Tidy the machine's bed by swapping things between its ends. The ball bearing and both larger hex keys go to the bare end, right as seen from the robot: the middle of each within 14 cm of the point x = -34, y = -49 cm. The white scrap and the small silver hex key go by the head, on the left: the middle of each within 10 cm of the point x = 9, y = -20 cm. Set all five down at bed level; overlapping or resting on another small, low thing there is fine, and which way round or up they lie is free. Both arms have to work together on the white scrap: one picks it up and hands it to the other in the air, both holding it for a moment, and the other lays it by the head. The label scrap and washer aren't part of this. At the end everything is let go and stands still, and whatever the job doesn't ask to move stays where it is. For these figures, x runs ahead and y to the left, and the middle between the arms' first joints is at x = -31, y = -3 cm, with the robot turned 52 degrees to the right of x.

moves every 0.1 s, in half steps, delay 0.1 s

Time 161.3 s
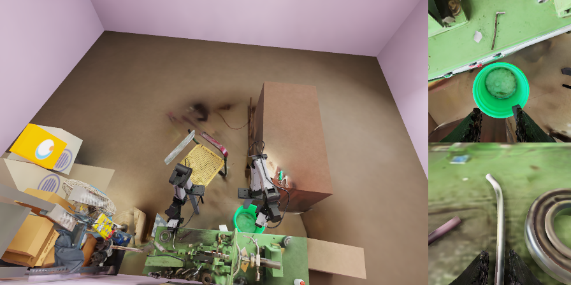C559 R433865293493556418400500509018 L569827308485593467410500543028

R500504502
R500504502
R500504504
R498502502
R498504502
R498502502
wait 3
R498490502496500502500
R498482504494500504500
R498462510486502506500
R498446518478504510500
R496436534496496504504
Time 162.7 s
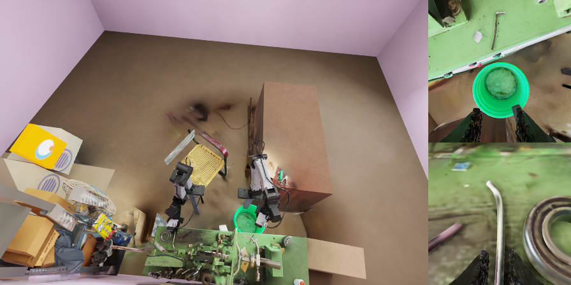C559 R433862293492553416400499509018 L569827308485593467410500543028

R493436546516490498500
R489428560534480496508
R503446574550470489506
R519480600562460483507
R533494616564454481505
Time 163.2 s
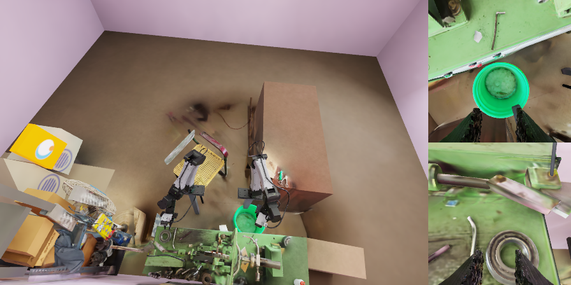C559 R424839298489554417401491507027 L569827308485593467410500543028

R541494613554452481500
R547488601544450483500
R551494577532456484500
R551496557520464484500
R548500535510474486500
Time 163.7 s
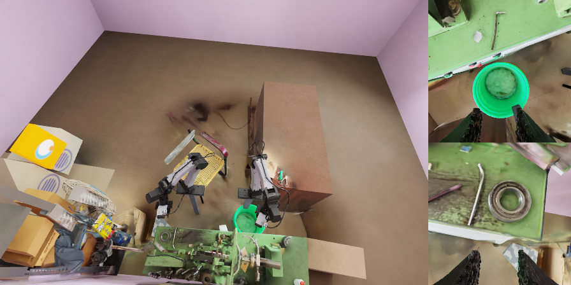C559 R422834314504577436401494487031 L569827308485593467410500543028

R540500521504482486500
R530496510500488488500
R522494504496492490500
R518492502496494492500
R518492502496496492500
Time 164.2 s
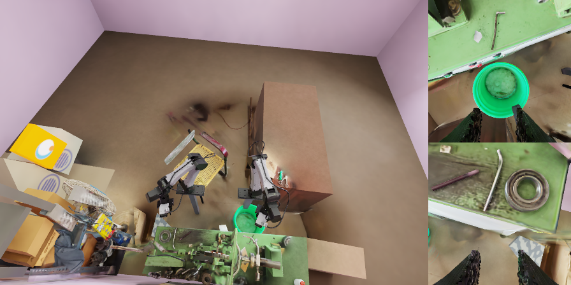C559 R425834317511579440402497479031 L569827308485593467410500543028

R514492500496496492500
R510492500496498496500
R504494500
R502498500
hold
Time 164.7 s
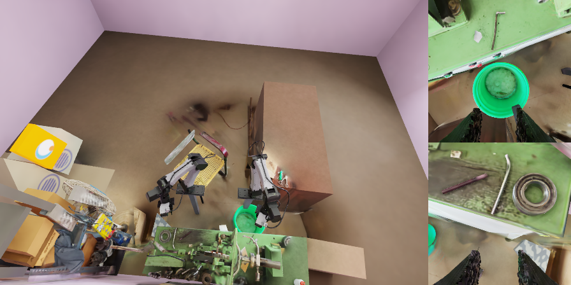C559 R427833317515578439403501478031 L569827308485593467410500543028

hold
hold
hold
hold
hold
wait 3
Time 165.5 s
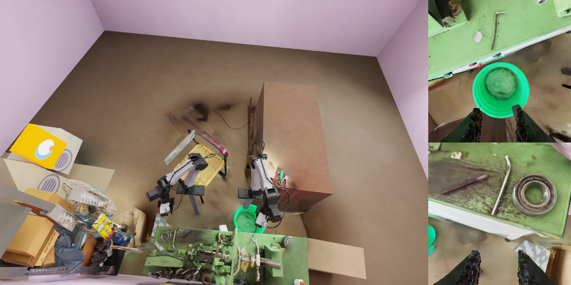C559 R427833317514578439403500478031 L569827308485593467410500543028

hold
hold
hold
hold
hold
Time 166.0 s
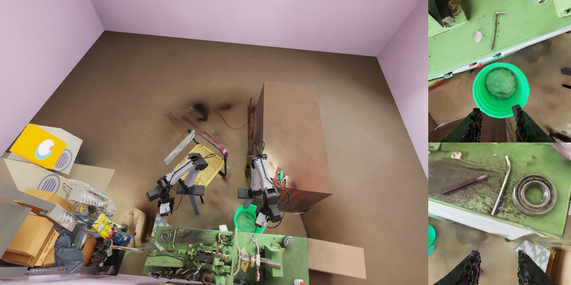C559 R427833317514578439403500478031 L569827308485593467410500543028

done
